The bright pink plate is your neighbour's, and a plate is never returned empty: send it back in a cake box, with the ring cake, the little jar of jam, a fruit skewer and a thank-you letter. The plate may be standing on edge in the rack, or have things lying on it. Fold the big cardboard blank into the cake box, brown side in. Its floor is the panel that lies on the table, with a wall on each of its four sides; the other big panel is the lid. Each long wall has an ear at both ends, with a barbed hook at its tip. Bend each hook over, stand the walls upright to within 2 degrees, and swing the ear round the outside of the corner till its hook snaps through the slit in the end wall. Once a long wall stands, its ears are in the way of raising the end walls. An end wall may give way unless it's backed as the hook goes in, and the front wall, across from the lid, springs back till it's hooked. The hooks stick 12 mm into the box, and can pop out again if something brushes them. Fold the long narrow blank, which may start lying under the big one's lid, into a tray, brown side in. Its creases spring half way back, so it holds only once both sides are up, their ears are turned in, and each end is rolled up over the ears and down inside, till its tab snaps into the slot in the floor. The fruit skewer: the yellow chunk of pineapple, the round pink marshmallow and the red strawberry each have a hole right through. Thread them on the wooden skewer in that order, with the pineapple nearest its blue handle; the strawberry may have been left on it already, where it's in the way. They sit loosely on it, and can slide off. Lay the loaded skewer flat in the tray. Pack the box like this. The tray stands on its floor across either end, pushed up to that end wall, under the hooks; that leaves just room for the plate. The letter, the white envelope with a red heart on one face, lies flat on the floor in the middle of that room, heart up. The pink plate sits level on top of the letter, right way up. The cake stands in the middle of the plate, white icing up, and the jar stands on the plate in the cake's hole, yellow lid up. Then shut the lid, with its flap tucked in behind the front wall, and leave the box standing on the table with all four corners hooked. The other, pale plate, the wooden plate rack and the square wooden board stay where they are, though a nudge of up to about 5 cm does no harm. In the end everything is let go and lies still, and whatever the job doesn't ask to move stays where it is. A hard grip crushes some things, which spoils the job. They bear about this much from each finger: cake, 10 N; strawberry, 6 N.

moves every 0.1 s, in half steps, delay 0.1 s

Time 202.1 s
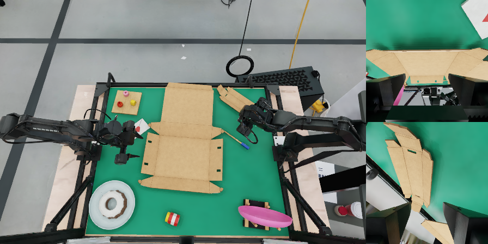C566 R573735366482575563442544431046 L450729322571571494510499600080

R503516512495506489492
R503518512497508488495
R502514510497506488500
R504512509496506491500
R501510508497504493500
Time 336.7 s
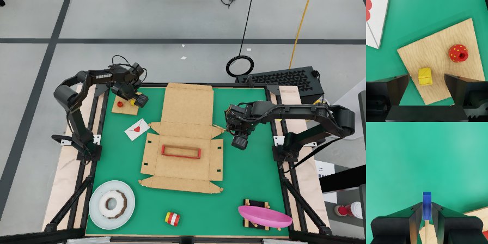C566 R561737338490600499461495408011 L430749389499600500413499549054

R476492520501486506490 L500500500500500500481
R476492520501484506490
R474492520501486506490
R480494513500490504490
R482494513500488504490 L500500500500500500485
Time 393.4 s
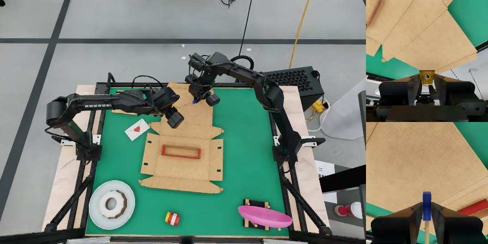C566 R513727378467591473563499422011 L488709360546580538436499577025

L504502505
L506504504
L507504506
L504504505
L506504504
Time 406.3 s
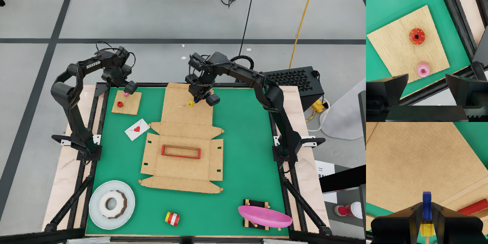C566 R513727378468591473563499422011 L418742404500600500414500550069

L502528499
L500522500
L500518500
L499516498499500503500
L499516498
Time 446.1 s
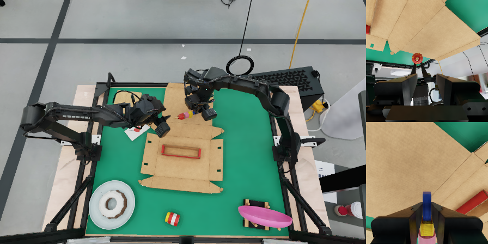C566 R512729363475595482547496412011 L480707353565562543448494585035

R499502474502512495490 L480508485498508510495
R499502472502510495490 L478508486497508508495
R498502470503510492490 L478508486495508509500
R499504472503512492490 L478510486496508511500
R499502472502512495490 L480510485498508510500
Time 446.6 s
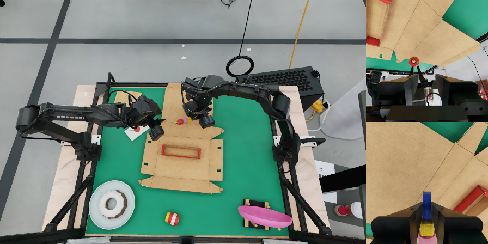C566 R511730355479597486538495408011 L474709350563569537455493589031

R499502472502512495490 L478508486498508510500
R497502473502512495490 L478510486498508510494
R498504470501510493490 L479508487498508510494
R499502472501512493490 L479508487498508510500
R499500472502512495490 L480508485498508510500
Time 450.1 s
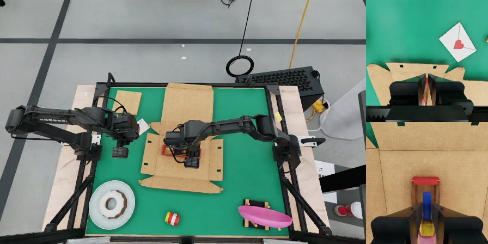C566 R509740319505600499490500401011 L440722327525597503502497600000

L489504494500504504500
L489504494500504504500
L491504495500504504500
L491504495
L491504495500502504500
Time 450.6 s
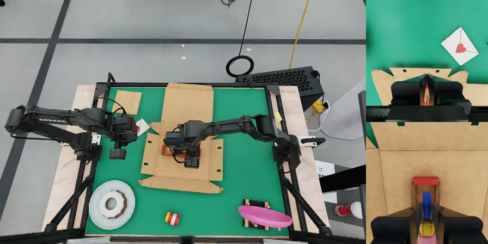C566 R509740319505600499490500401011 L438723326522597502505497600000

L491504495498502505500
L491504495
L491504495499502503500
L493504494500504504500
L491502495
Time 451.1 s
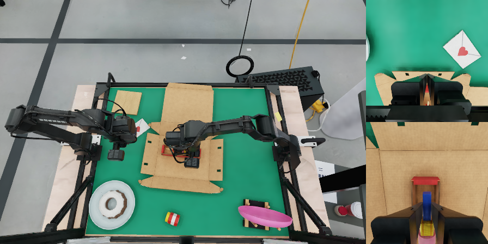C566 R509740319505600499490500401011 L436724324519598500507498600000

L491502495499504503500
L491504495497502503500
L494502496
hold
hold
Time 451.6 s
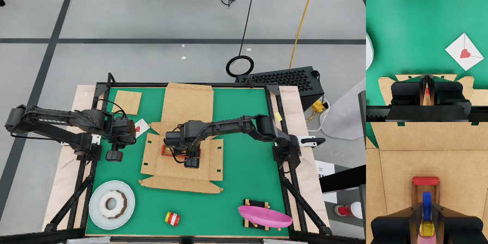C566 R509740319505600499490500401011 L434724323517598499509499600000

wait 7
R500502500
R498506501
R499510503
R500510500
R500510500
R500510500
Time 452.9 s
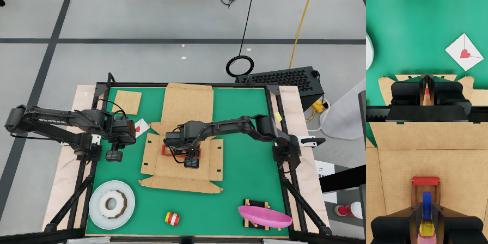C566 R509741319505600499490500401011 L434724323517598499509499600000

R500510500
R500510500
R500510500
R500508500
R500508500
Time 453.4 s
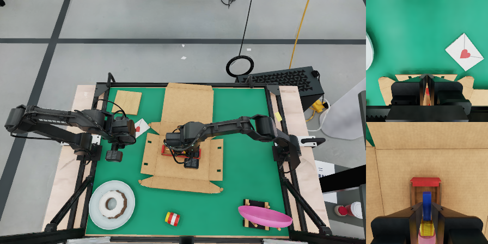C566 R509743319505600499490500401011 L434724323517598499509499600000

R502510499
R500510500
R500510500
R500510500
R500510500
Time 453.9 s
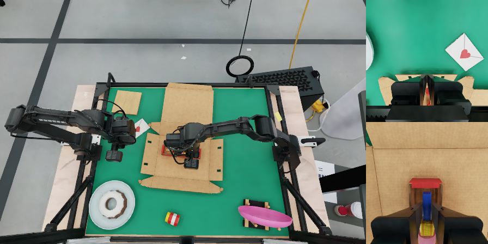C566 R509745319505600499490500401011 L434724323517598499509499600000

R503512501
R500508500
R500508500
R500508500
R500510500
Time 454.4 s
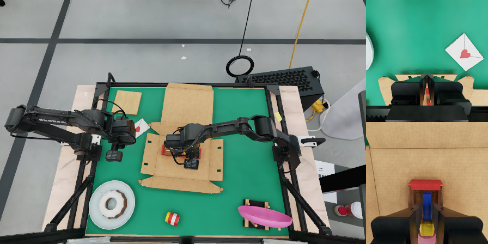C566 R509747319505600499490500401011 L434724323517598499509499600000

R500510500
R500506500
hold
hold
hold
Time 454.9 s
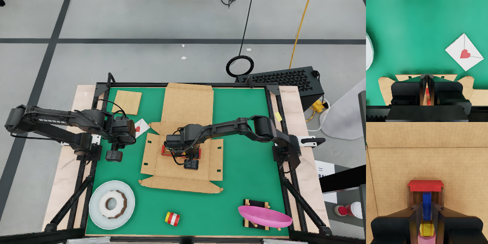C566 R509748319505600499490500401011 L434724323517598499509499600000

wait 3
R499500498500500500514 L502494504
R500500500500500500507 L502488504503500501500
R500488500500500500505 L502492505
R502476499 L505500506
R502468499 L505502511503500501500
R500470500 L503502507
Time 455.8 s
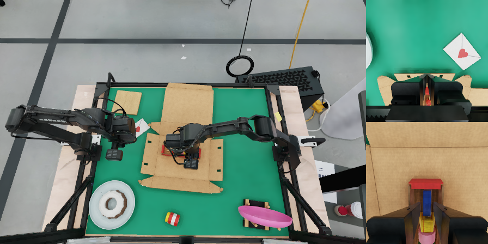C566 R509745319505600499490500401018 L435723325517599500509498600000

R500478500 L507504515505500502500
R499484498 L510508522508500503500
R500484500 L512510527510500502500
R500484500 L512510527510498502500
R500484500 L511510526508498503500
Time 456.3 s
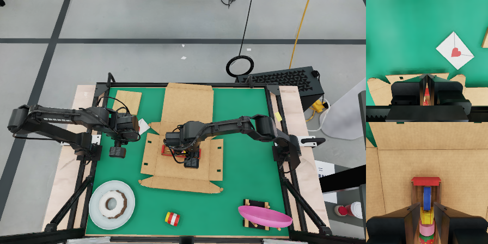C566 R509741319505600499490500401018 L437725330515599506509492599000

R500484500 L511510526510498502500
R500484500 L512510527510500502500
R500484500 L512510527511500504500
R498488501 L511510526508500503500
R500492500 L511510526508498503500
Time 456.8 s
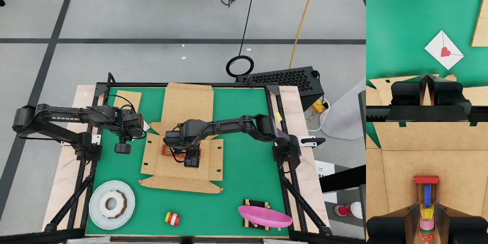C566 R509737319505600499490500401018 L440728336512598514509485598000

R500494500 L510512528508498503500
R500494500 L512512527510500502500
R501494502 L511512526510500502500
R503494501 L511512526510498502500
R503494501 L510512526508498503500
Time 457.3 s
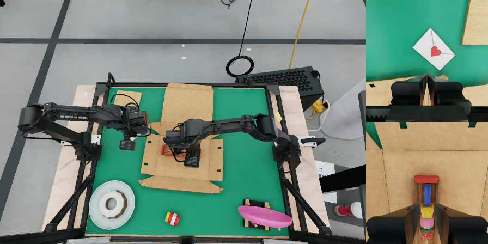C566 R509736319505600499490500401018 L442730343509597522508477597000

R501494502 L511510526508500503500
R506496504 L511512526510500502500
R510496507 L511514526511500504500
R512498508 L511514526509498505500
R511500506 L510514526508498503500
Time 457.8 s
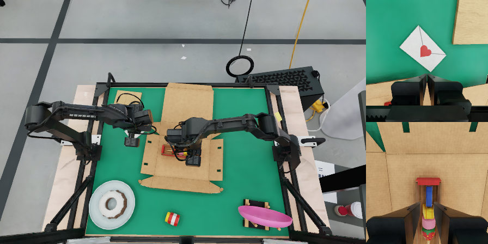C566 R511736321505600499490500401018 L445734349506595529509470595000

R511500506 L511514526510498502500
R512498508 L509514525510500502500
R512498508 L511514524508500503500
R511498506 L508510518505500502500
R514498507501500502493 L505510511
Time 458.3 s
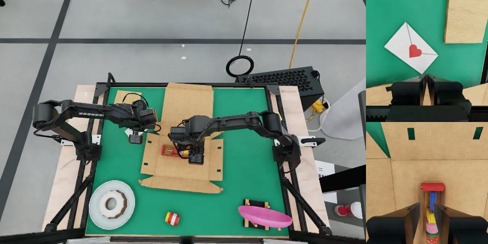C566 R514735322505600499489500401018 L447737355504593536509464593000

R521500513501500502493 L502510504
R526502515 L501512502503500501500
R526502515 L501510502
R525502513 L500510500
R526500515 L500510500
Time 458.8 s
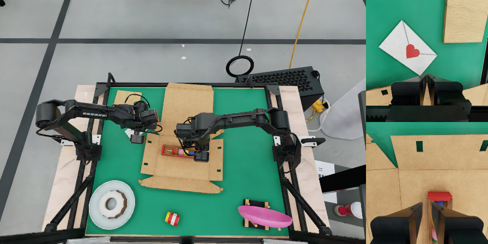C566 R520735325505600500490500401012 L448739356504593537509463592000

R526500515 L501512502
R524500514501498502500 L501510502
R524502514 L500506500
R525502513
R525502513
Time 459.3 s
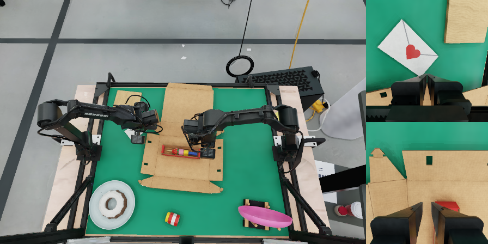C566 R526736329504600500490500400012 L448741356504593537509463592000

R524500515
R526500515499500503500
R526500515
R525502513
R524502514
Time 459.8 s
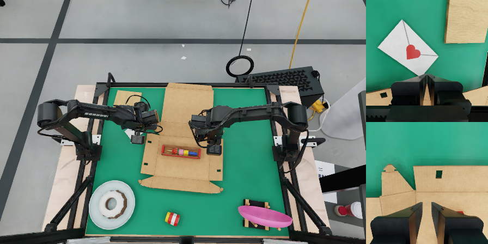C566 R533736332503600500490500400012 L448741356504593537509463592000

R524500514501500502494
R524502514501500502494
R525502513
R526502515
R526500515
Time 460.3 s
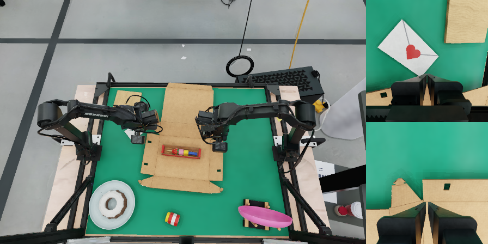C566 R539736336502600500490500400002 L448741356504593537509463592000

R526502515
R524502514
R523502512501500502500
R514498507
R512502508501500502496
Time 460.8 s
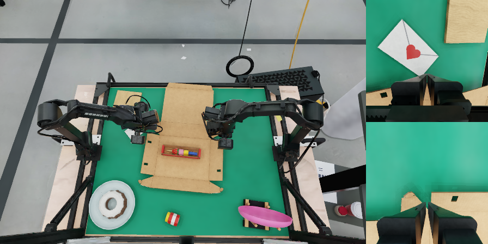C566 R545736339501600500490500401002 L448741356504593537509463592000

R512504508
R515504509
R514504507
R512504508
R511504506
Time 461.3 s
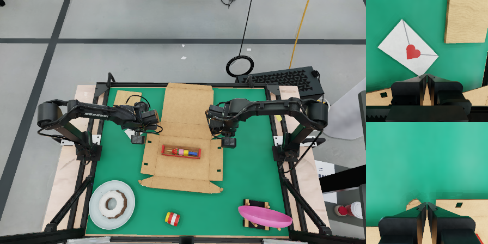C566 R548737341501600500490500400000 L448741356504593537509463592000

R509502505
R509502505
R509502505
R507502506
R506504504
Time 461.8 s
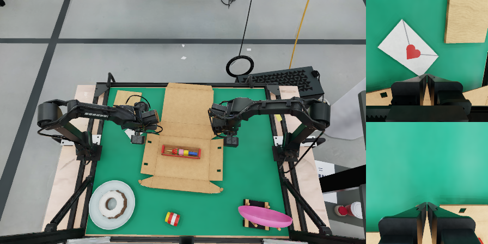C566 R550738342501600500490500400000 L448741356504593537509463592000

R503502503
R502504499
R500506500
R500508500
R500508500
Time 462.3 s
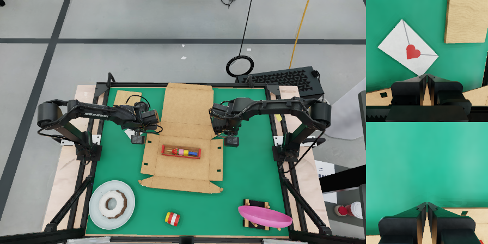C566 R551739342500600500490500400000 L448741356504593537509463592000

R500508500
R500508500
R500508500
R500506500
hold
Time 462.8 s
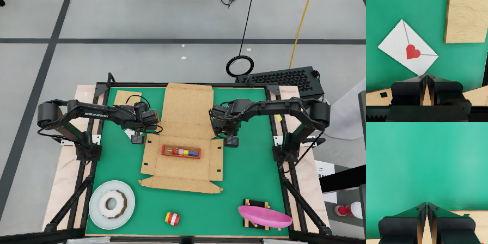C566 R551741342500600500490500400000 L448741356504593537509463592000

hold
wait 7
R502506504 L502506504
R501510506 L503512507
R503514507 L504514509
R503512507 L502514505
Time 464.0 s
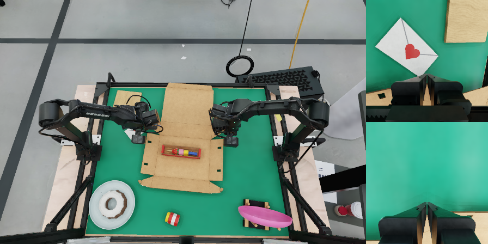C566 R551743343500600500490500400000 L449742357504593537509462592000

R503512507 L504512505
R502510505 L502510504
R503510503 L502508505
R502508504 L502510504
R502508504 L503508503
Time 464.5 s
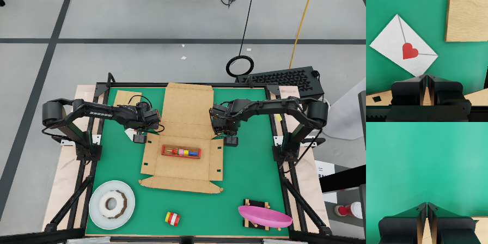C566 R552745344500600500490500400000 L450745358504593537509462592000

R502508504 L502508504
R503510503 L502508504
R502508504 L503508503
R501508502 L501508502
R501510502 L500510500
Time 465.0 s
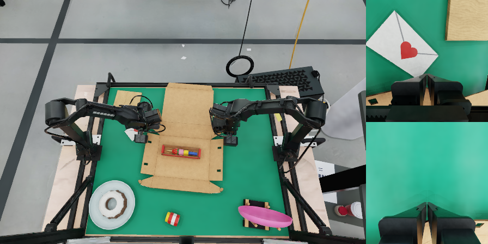C566 R552747345500600500490500400000 L450746359504593537509462592000

R503510501 L498510501
R502510499 L497510499
R502508499 L498508501
R502504499 L500504500
hold
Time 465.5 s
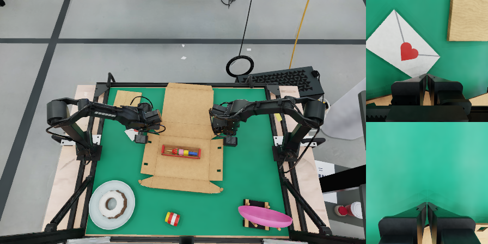C566 R552749345500600500490500400000 L450748359504593537509462592000

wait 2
R497500499 L502502499
R494498501 L505500498
R491498500 L510496498
R491498500 L510498498
R492498501 L508498499
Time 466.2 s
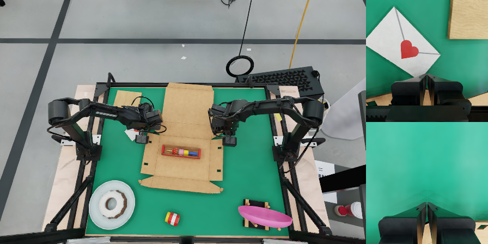C566 R550748345500600500491500400000 L451748359504593537509463592000

R494498501 L507498497
R491498500 L506498499
R491498500 L508498499
R491498500 L508496499
R496498500 L506498499
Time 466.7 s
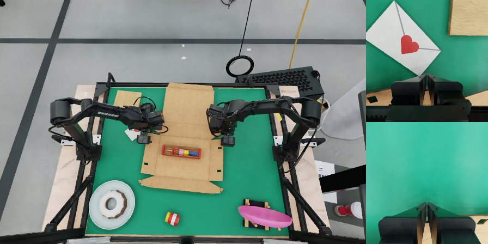C566 R548748345500600500491500400000 L453748358504593537509463592000

R496498500 L506498499
R492498501 L508496499
R491498500 L508496499
R491498500 L508496499
R491498500 L508498499
